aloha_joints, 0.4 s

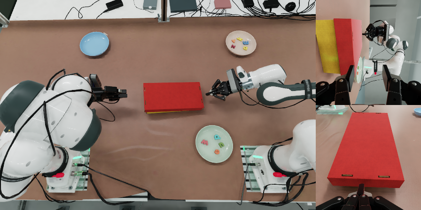R joints 108 -70 -119 -153 -42 167 -74, 351 -246 68, -9 82 -56, 99 10 -1, 0. L joints 94 -46 -112 -160 -125 61 67, 325 213 152, 7 -99 -12, 1 -12 99, 49. Camera -12 26 938, 33 2 -94, -1 -100 -2
[1.635, -0.806, -1.952, -2.786, -2.178, 1.061, 1.173, 0.56, 1.888, -1.215, -2.076, -2.677, -0.729, 2.920, -1.293, 0.00]

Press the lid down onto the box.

[1.635, -0.806, -1.952, -2.786, -2.178, 1.061, 1.173, 0.56, 2.062, -1.116, -2.152, -2.658, -0.733, 3.069, -1.215, 0.00]
